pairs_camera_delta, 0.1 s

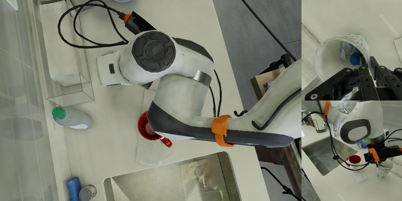R -70 -75 777, -22 1 97, 81 55 18, 7. Camera 889, 0 -17 -99

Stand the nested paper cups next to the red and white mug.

position x=+12 y=+35 z=-12 rotation rx=-0.7 ry=-0.8 rz=+0.1 grip=-1
